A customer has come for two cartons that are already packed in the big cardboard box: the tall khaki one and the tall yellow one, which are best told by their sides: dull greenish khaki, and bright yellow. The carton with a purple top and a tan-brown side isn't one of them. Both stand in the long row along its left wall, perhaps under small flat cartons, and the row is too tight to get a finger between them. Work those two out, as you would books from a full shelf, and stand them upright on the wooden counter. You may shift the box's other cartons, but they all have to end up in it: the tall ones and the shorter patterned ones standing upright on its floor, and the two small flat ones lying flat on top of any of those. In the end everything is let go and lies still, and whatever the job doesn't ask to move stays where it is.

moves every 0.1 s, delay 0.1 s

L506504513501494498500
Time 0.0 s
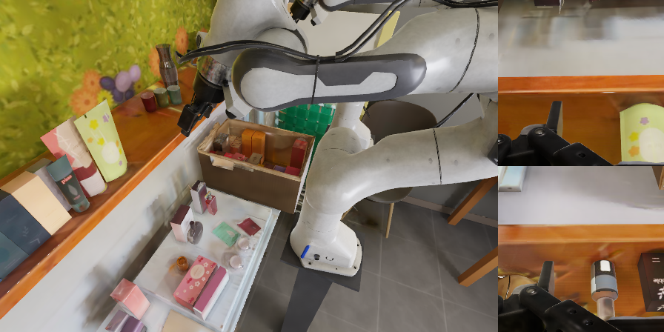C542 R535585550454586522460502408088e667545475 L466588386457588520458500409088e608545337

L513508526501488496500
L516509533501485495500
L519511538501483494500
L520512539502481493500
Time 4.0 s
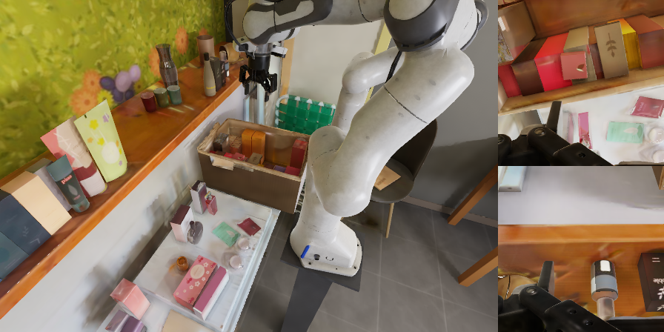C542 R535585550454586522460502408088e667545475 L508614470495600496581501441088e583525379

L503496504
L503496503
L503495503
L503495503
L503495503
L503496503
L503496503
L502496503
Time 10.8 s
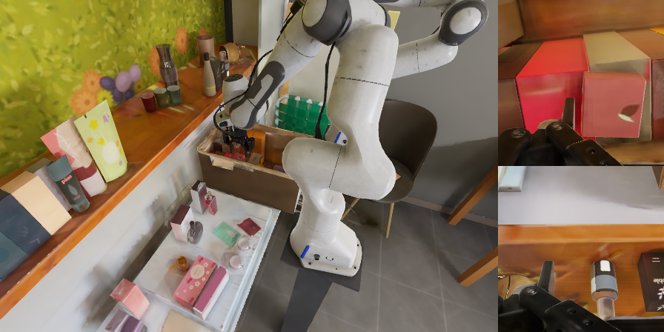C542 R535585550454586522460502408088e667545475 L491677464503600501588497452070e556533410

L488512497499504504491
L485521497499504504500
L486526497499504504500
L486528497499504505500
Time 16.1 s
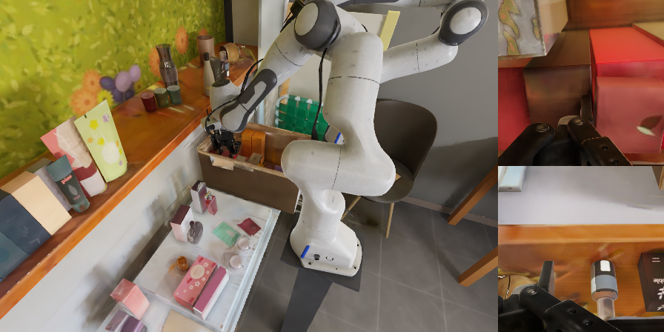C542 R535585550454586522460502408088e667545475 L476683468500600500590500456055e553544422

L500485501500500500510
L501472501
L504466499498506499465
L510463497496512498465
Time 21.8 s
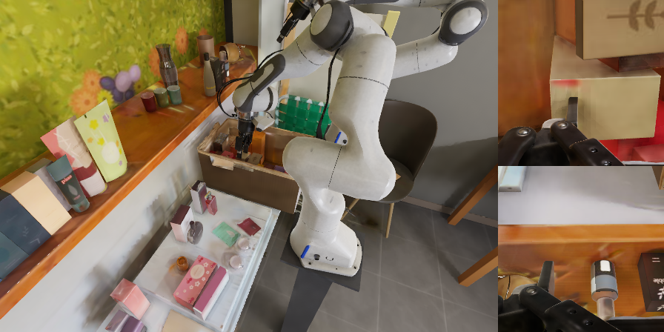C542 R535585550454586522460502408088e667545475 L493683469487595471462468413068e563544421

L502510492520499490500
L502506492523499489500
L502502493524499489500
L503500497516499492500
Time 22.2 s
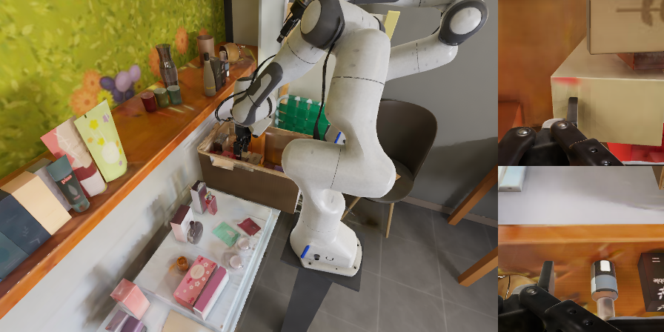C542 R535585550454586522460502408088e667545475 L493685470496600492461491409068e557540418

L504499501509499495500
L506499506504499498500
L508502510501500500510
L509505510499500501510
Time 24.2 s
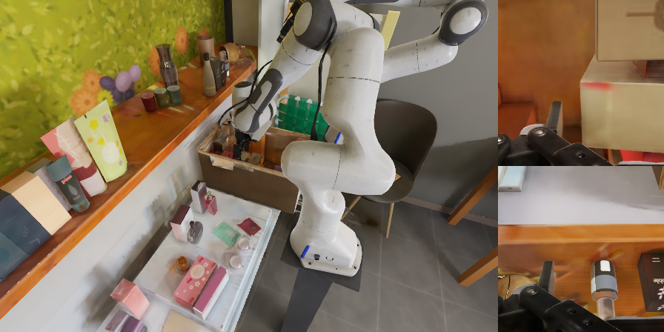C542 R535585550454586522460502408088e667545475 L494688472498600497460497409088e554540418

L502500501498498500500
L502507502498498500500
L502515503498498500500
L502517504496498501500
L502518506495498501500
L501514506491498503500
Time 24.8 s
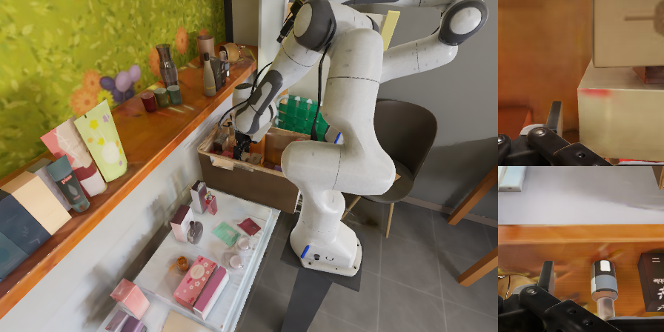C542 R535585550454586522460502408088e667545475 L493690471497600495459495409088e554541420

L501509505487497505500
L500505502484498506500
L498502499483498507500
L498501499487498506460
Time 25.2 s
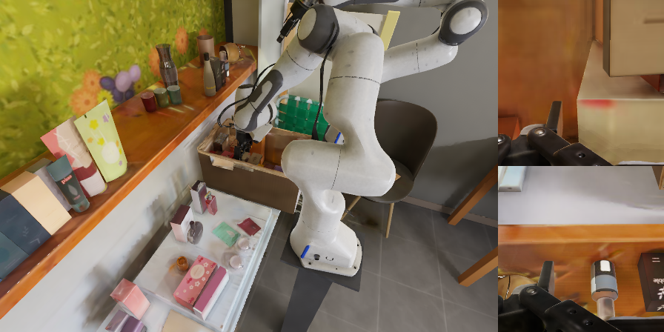C542 R535585550454586522460502408088e667545475 L494693471494599485460484410088e558546424

L497500500491497505460
L497499500495497503460
L498498500496497502460
L498499500497498502460
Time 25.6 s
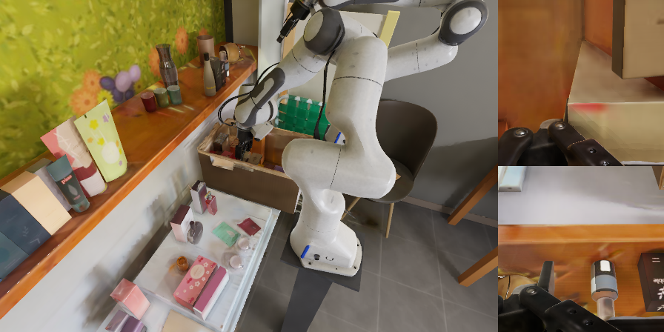C542 R535585550454586522460502408088e667545475 L494693471491597479460477411069e562549426

L498500500497498502460
L498500500497498502460
L498500500497498502460
L498500500497498502490
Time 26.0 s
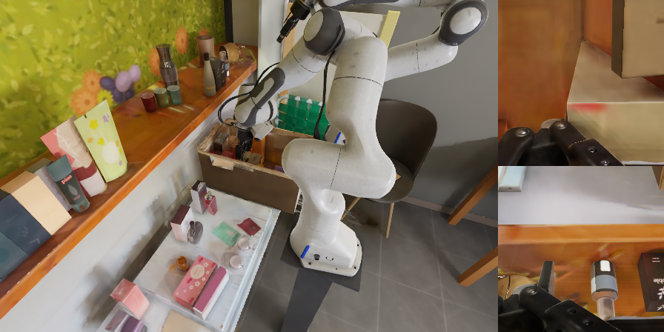C542 R535585550454586522460502408088e667545475 L494693471491597479461477411069e562549426

L498500500497498502490
L498500499497498502490
L498500499498499502490
L505487499
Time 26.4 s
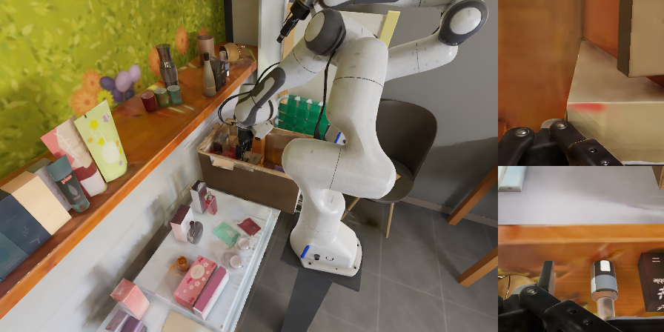C542 R535585550454586522460502408088e667545475 L494693471491597477462475411069e563550426

L512474500
L517452511503499498490
L521435522509499496490
L522421525512499493490
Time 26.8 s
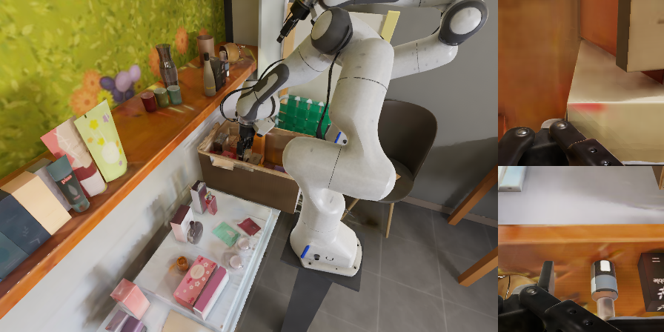C542 R535585550454586522460502408088e667545475 L495688473488596476462473411068e566548424

L521413523514499491490
L517410511513499490490
L514411502512499490490
L513414495511500491490
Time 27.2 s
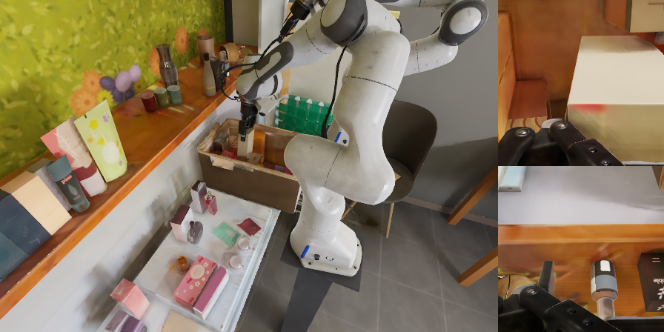C542 R535585550454586522460502408088e667545475 L497664482490598486462483409068e567537412

L513416491510500491490
L512423492509500490490
L514448492507500489490
L515459492506500487490
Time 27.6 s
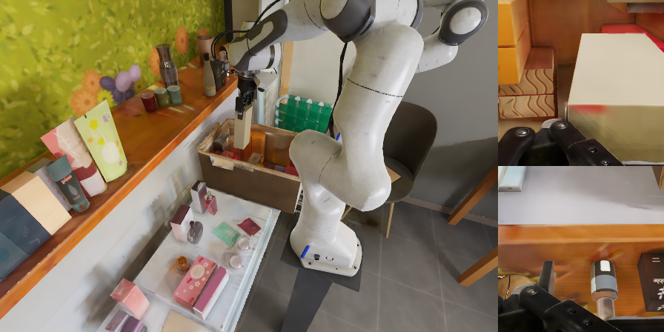C542 R535585550454586522460502408088e667545475 L495636482488599494462490408068e559524392

L517476494504501487490e497493479
L506461500505501488490e521498493
L493442505507501490490e544500505
L474429507504502494490e544500514
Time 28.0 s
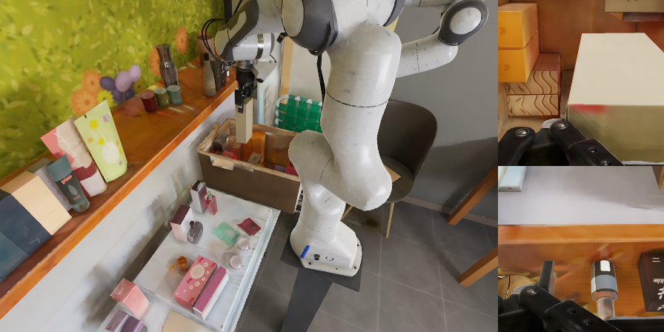C542 R535585550454586522460502408088e667545475 L496628480495600497463495407068e542520379

L461420510503503496490e531501518
L467431510502504495490e531502522
L458426513502504495490e503503517
L466440512501504496490e500503517
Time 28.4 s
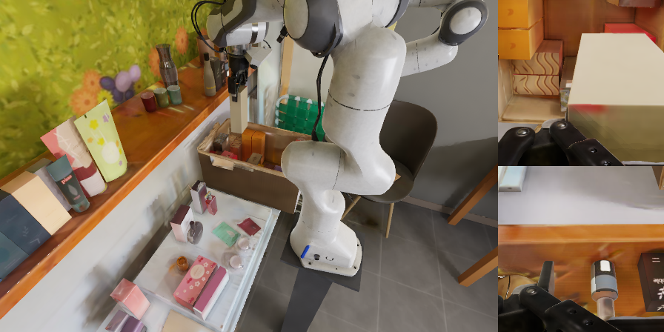C542 R535585550454586522460502408088e667545475 L489615480497600499464498407068e542520376

L462437516502504497490
L460443519502505498490
L455442523502505497490e421521499
L451454525502505498490e407527498
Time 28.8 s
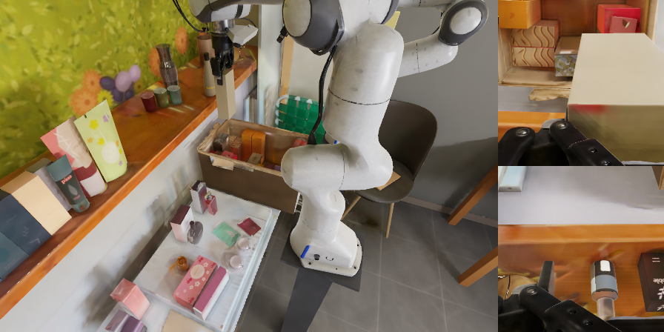C542 R535585550454586522460502408088e667545475 L476599481498600498464498407068e541521381

L449465525502504498490e397532496
L448473525502504497490e390538494
L462480522502504497490e395535485
L466485524503504498490e394538481
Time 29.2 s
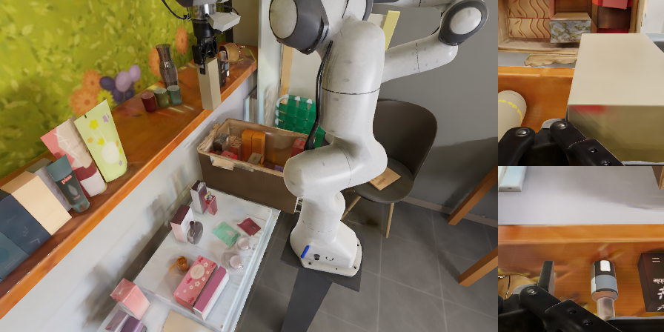C542 R535585550454586522460502408088e667545475 L461592485498600497464497407068e535525391

L466488525503505498490e393541479
L464490525504505498490e392545479
L468489522504505498490e395543474
L471492520504504499490e398542469
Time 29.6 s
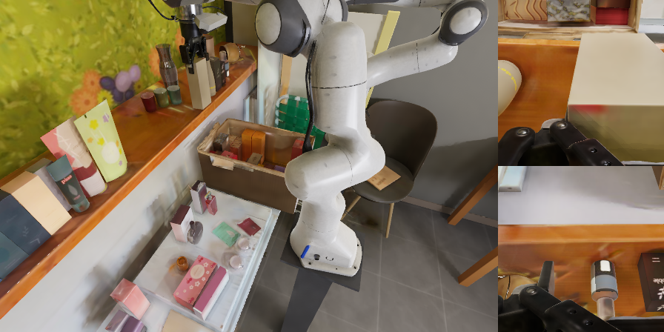C542 R535585550454586522460502408088e667545475 L450594489499600496464496407068e528531400

L476493518504504499490e402539465
L481493517504504499490e405537461
L486491515504504499490e409533457
L493491512505504499490e414527450
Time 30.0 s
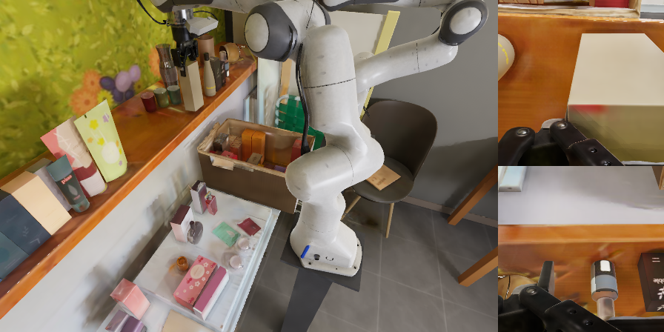C542 R535585550454586522460502408088e667545475 L442598491499600496464496407068e523536405

L499490509505504499490e417521445
L502493507505504498490e419518442
L503496507505504498490e420517440
L504499507505504498490e420516439
L504502507505504498490e420516438
L505504506505504498490e420515437
L505504506505504498490e420515437
L505504506505504498490e420515437
L505504506505504498490e420515437
L505504506505504498490e420515437
L505504506505504498490e420515437
L505504506505504498490e420515437
L505504506505504498490e420515437
L505504506505504498490e420515437
L505504506505504498490e420515437
L505504506505504498490e420515437
L505504506505504498490e420515437
L505504506505504498490e420515437
L505504506505504498490e420515437
L503503505505504498519
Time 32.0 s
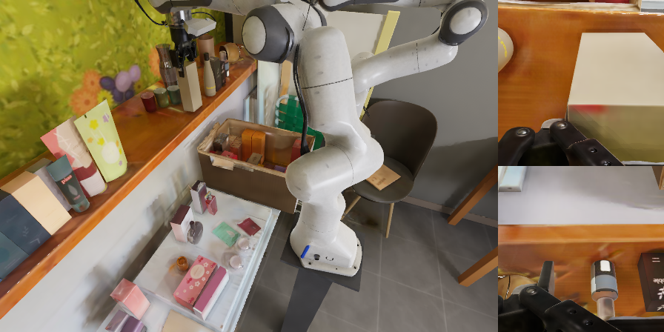C542 R535585550454586522460502408088e667545475 L441598492499600496464495407068e522538406

L502502503505504498519
L502498503505504498519
L502492504505504499512
L504468504506504499500e510496501
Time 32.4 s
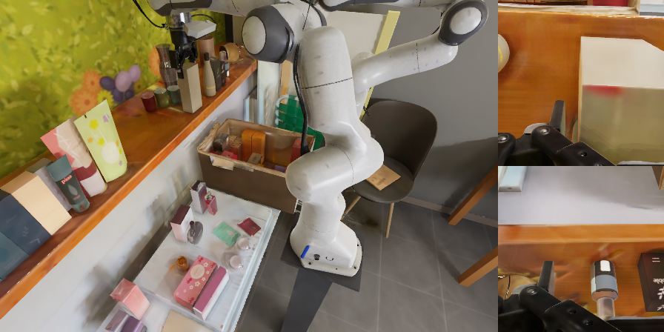C542 R535585550454586522460502408088e667545475 L441600491500600494464495407086e522538406

L507447504506503500500e512496503
L521448497505499500500
L534459492504495501500
L545476486503491499500
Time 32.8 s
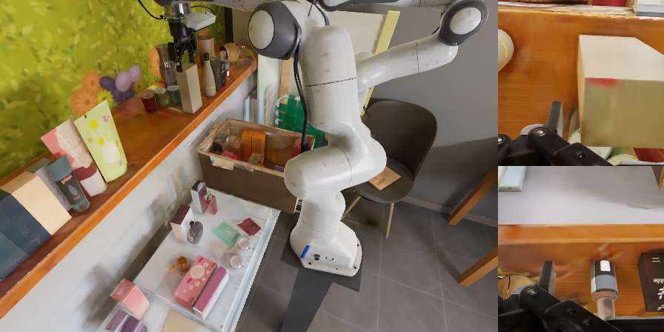C542 R535585550454586522460502408088e667545475 L443592490499600496466496406087e525536407

L538486485503492498500e531473473
L538494479503491499500e531471466
L539498477503489499500
L546502476504487499500
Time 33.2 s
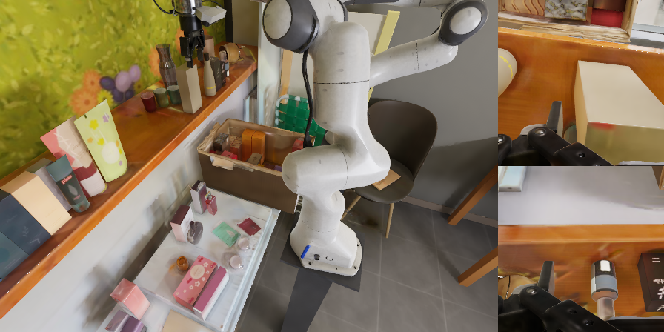C542 R535585550454586522460502408088e667545475 L453589487499600494475494403087e533531402

L539502479505490499500
L541502477505490499500
L543503475505489499500
L547505474505488499500
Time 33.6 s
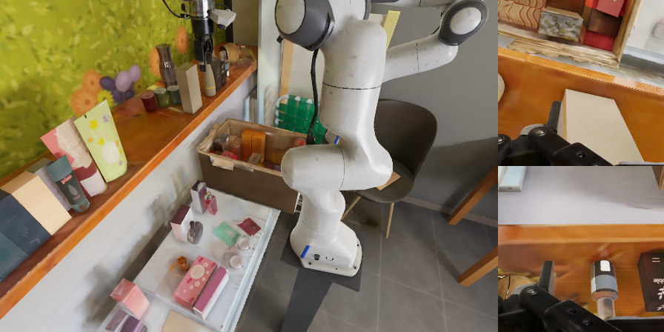C542 R535585550454586522460502408088e667545475 L463591482499600492488492401087e539525393

L542503479505490499500
L543507480505489499500
L544511480505488499500
L546516479505486499500
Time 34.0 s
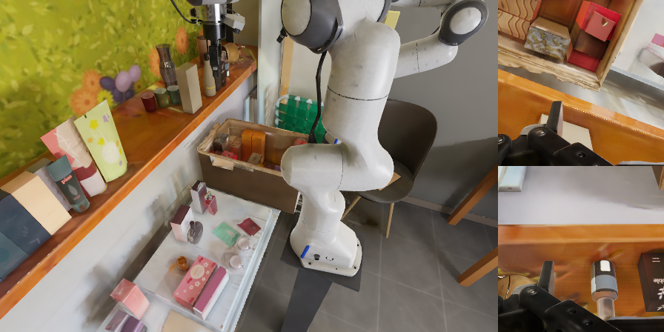C542 R535585550454586522460502408088e667545475 L474593476500600491502491400087e541521382

L538512483506490499500
L536517484506489500481
L535522484506487500481
L536527484505485500484
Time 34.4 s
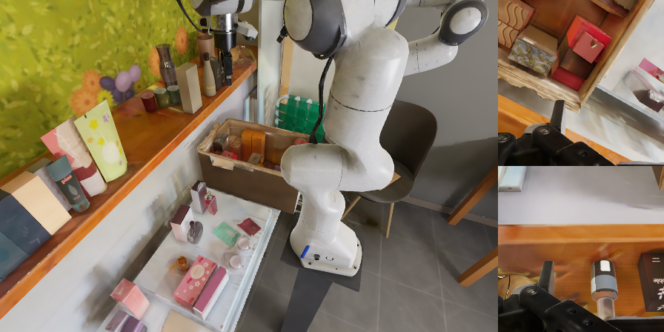C542 R535585550454586522460502408088e667545475 L483599471501600491517491402079e541519373

L534533486505484500494e493498459
L531537488506484501500e492499463
L529540490506484501500
L526543491506484500500
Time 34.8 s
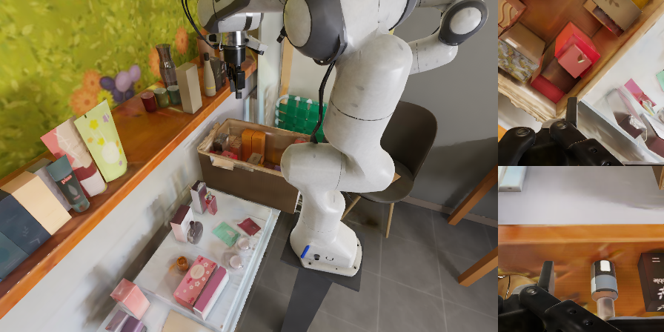C542 R535585550454586522460502408088e667545475 L490610467500600491535491407068e541519367

L522544493506484500500
L519545495506484500500
L515533497506489500500
L514534497506489500500
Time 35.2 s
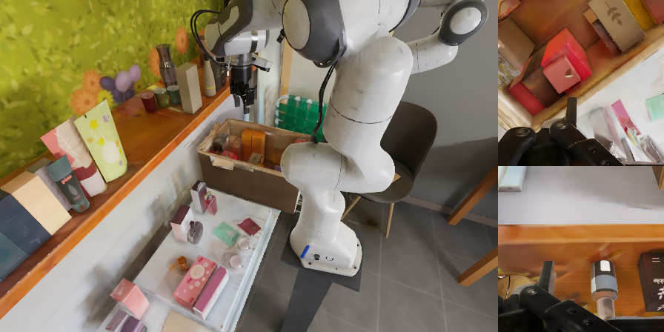C542 R535585550454586522460502408088e667545475 L495623464501600492551493415068e540519365

L513536498505487500500
L513542498505485501500
L512535499504488500500
L512537499504488500500
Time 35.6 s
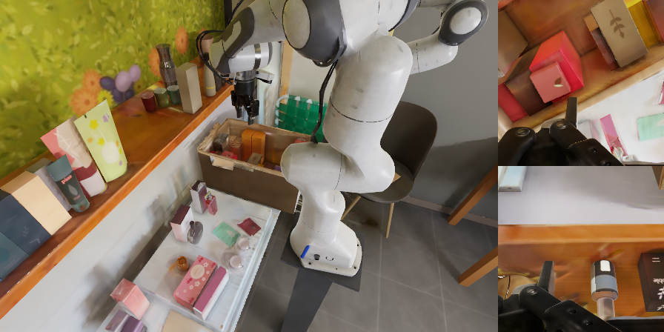C542 R535585550454586522460502408088e667545475 L497634462501600494563495423068e541519367

L512539500505486500500e499501510
L514544500505484500500
L514536501505488499500
L516537501504488499500
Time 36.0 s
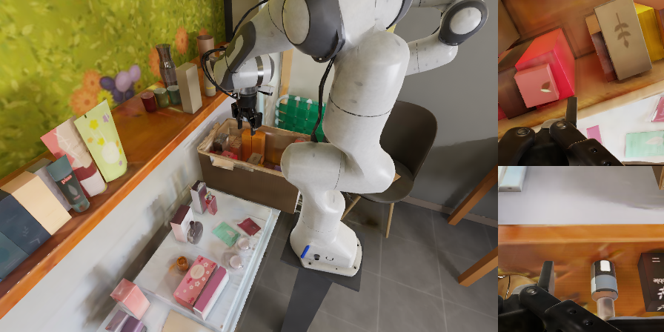C542 R535585550454586522460502408088e667545475 L499646461500600495574497433068e541519371

L516539502505486500500
L516544502505484500500
L514537502504488500500
L513538501503488500500
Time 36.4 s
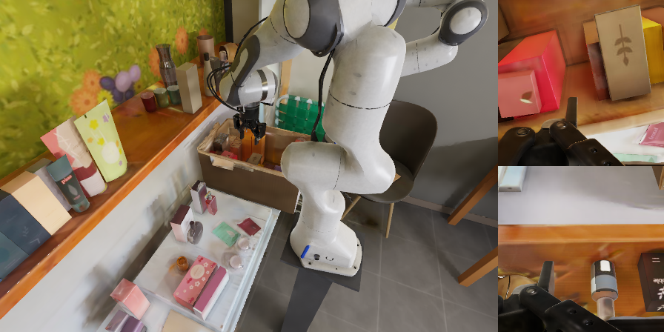C542 R535585550454586522460502408088e667545475 L502657460500600497583498444068e542520378

L512536502503488500500
L512535502504488500500
L512532502504490501500
L510524502503493501500
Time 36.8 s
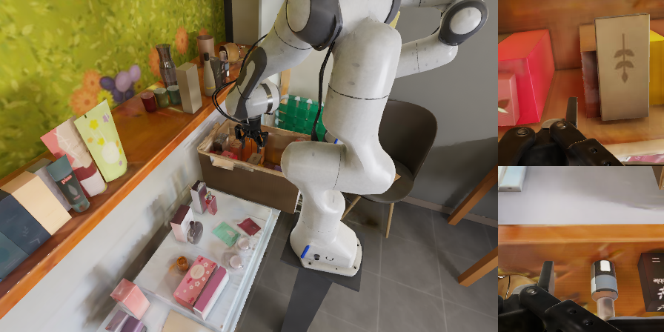C542 R535585550454586522460502408088e667545475 L503668459501600497589498455068e545522387

L509519503503495501500
L508516504503497500500
L507514504503498500500e509505515
L506513504503499500500e509505514
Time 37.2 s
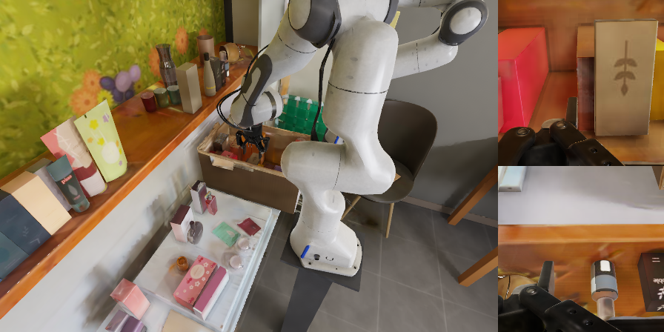C542 R535585550454586522460502408088e667545475 L505674458500600497592499460068e547524393

L504511504503501501500
L503510504503502501500
L502510504503502501500
L502508504503502500500
